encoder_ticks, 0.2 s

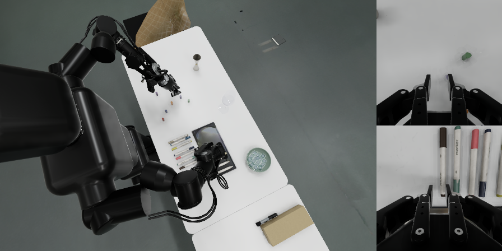R joints 91 -12 -50 60 -4 48 -24, 339 -208 46, -20 2 -98, 1 100 2, 24. L joints -70 38 12 -94 -125 14 -38, 410 221 75, 43 -8 -90, -19 -98 0, 30. Camera 266 -243 1012, 11 25 -96, 91 -41 0
3081,1916,1480,2731,2002,2598,1780,24,1252,2480,2186,983,629,2208,1620,30

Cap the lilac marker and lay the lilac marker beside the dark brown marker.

3101,1822,1497,2793,1888,2497,1877,24,1252,2480,2186,983,629,2208,1620,31
